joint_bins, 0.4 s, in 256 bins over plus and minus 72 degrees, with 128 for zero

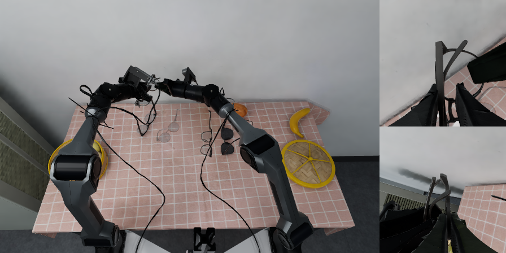R joints 30 135 -125 79 34 -21, 516 138 267, 42 88 -20, 31 -35 -88, 4. L joints -1 103 -89 -46 36 65, 513 186 269, 71 -42 -56, -58 -80 -13, 17. Camera -121 19 923, 56 0 -83, -1 -100 -1

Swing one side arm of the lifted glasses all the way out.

128 128 129 127 125 101 0 123 127 124 150 128 107 44
